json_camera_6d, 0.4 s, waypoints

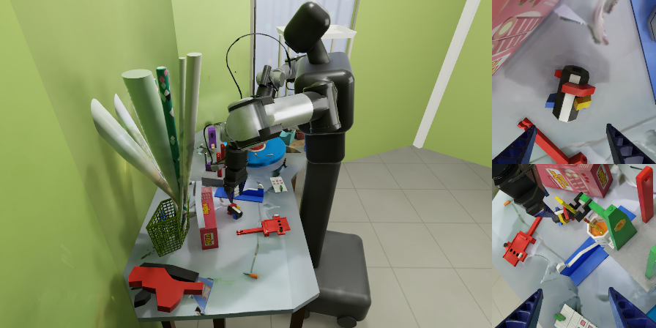R 38 -123 1319, -30 93 -19, -60 -3 80, 60. L -42 135 1196, -7 86 51, 52 -40 75, 64. Camera 886, 0 -82 -57
{"right": {"position": [0.038, -0.123, 1.319], "rotation": [-0.740, -0.355, -0.571, -0.601, -0.031, 0.798], "gripper": 0.060}, "left": {"position": [-0.042, 0.135, 1.196], "rotation": [-0.851, -0.320, 0.417, 0.520, -0.405, 0.752], "gripper": 0.064}}

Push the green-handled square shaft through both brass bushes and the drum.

{"right": {"position": [0.038, -0.123, 1.319], "rotation": [-0.741, -0.355, -0.570, -0.600, -0.031, 0.799], "gripper": 0.060}, "left": {"position": [-0.044, 0.161, 1.210], "rotation": [-0.683, -0.412, 0.603, 0.730, -0.387, 0.563], "gripper": 0.064}}
